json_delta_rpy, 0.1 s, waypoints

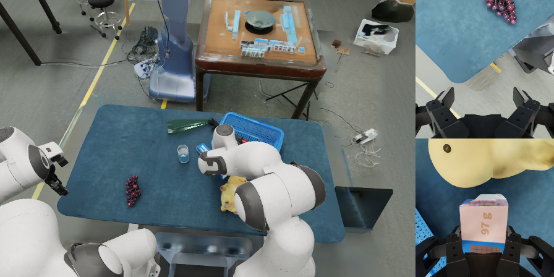R 467 -68 89, -1 -1 -100, -72 70 0, 49. L 226 542 309, -3 -1 -100, -62 -78 3, 85. Camera -84 -29 1194, 55 3 -84, 8 -100 2

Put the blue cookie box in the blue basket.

{"right": {"position": {"x": -2.9, "y": -8.0, "z": 67.8}, "rotation": {"roll": 0.2, "pitch": -0.7, "yaw": 0.4}, "grip": 0.11}, "left": {"position": {"x": -0.5, "y": -0.1, "z": -0.1}, "rotation": {"roll": 0.3, "pitch": -0.3, "yaw": -0.1}}}
